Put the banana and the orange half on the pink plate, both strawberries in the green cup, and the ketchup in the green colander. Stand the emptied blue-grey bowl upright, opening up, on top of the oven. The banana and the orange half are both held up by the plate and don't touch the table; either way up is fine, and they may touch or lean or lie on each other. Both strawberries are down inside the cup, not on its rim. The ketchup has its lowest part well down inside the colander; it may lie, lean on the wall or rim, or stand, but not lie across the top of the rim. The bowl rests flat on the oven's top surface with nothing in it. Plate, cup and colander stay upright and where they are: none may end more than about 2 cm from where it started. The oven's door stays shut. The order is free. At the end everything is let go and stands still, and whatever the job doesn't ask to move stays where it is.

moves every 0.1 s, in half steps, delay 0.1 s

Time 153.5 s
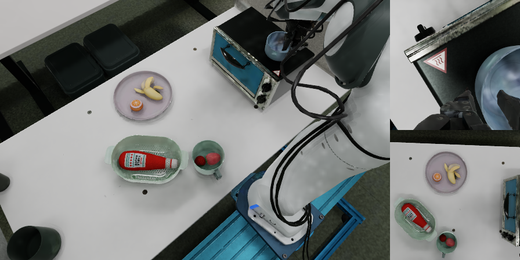C563 R580692430499599510483490598028e566565315

R498378496
R497372495
R499382492
R502420489
R505454488
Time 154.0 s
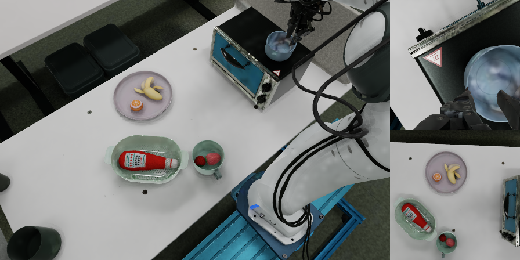C563 R580675432497599511482489598028e571565309

R505476488
R505484488495504496500
R505486488495504496500
R506484490495504496500
R505484494
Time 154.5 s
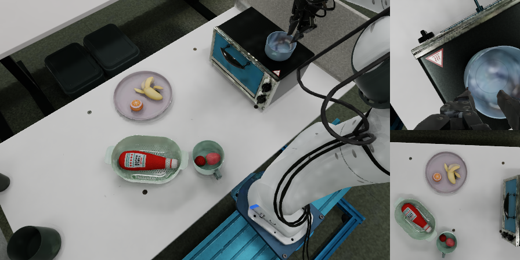C563 R580674431498599510483490598028e572565307

R504486495
R503492497
R501496498
hold
hold
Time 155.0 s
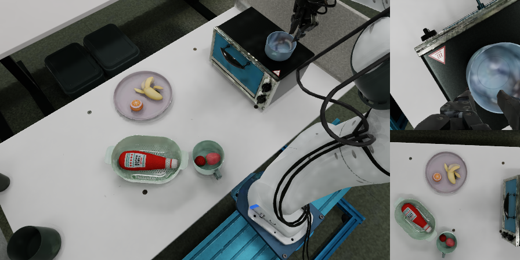C563 R581672430499600509484491598028e572565307

hold
hold
hold
hold
hold
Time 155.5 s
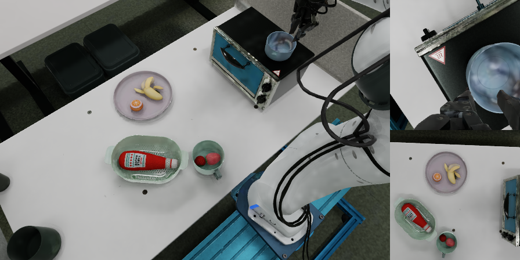C563 R581672430499600509484491598028e572565307

hold
hold
hold
hold
hold
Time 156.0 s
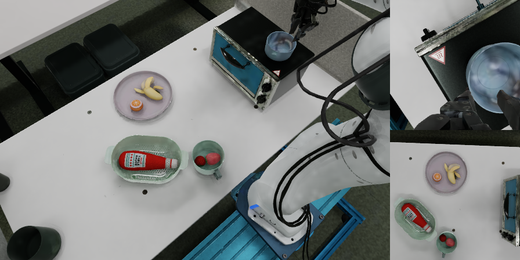C563 R581672430499600509484491598028e572565307

done
